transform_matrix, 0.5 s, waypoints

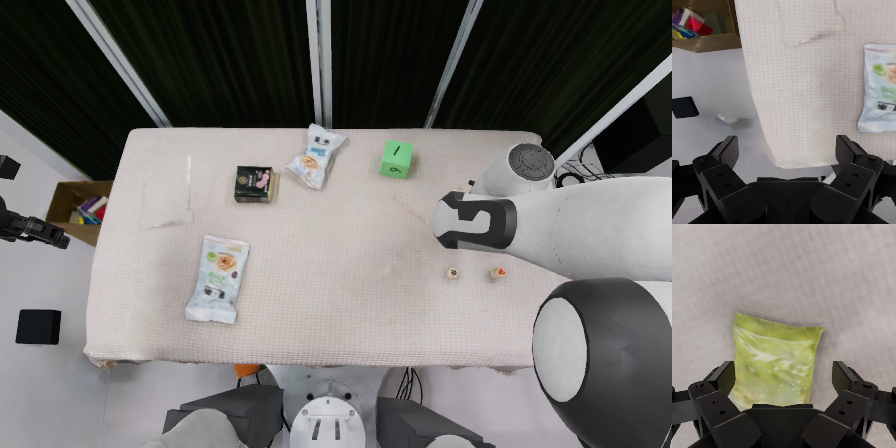R 554 -297 40, 14 -6 -99, -92 35 -16, 85. L 336 523 267, 1 1 -100, -4 -100 -1, 85. Camera 192 1 853, 35 3 -94, 9 -100 0
right matrix: -0.359 -0.922 0.144 0.554 -0.933 0.354 -0.062 -0.297 0.006 -0.157 -0.988 0.040; gripper: 0.085
left matrix: 0.999 -0.043 0.006 0.336 -0.043 -0.999 0.007 0.523 0.006 -0.007 -1.000 0.267; gripper: 0.085

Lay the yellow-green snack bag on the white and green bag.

right matrix: -0.361 -0.920 0.150 0.569 -0.933 0.356 -0.060 -0.300 0.002 -0.161 -0.987 0.020
left matrix: 0.999 -0.042 0.007 0.336 -0.042 -0.999 0.006 0.523 0.006 -0.006 -1.000 0.267
